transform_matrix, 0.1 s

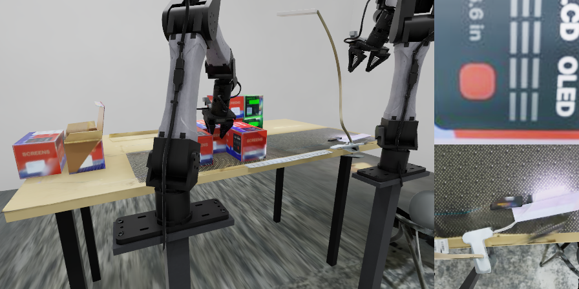R 276 -484 302, 46 -1 -89, -1 -100 0, 94. L 359 79 72, 32 1 -95, -1 -100 -2, 41. Camera -389 383 254, 89 -37 -26, -38 -92 0
right matrix: 0.889 -0.008 0.457 0.276 -0.005 -1.000 -0.008 -0.484 0.457 0.005 -0.889 0.302; gripper: 0.094
left matrix: 0.947 -0.005 0.322 0.359 -0.010 -1.000 0.014 0.079 0.322 -0.017 -0.947 0.072; gripper: 0.041

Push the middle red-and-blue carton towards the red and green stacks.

left matrix: 0.952 0.002 0.308 0.353 -0.020 -0.998 0.067 0.086 0.307 -0.070 -0.949 0.071; gripper: 0.040
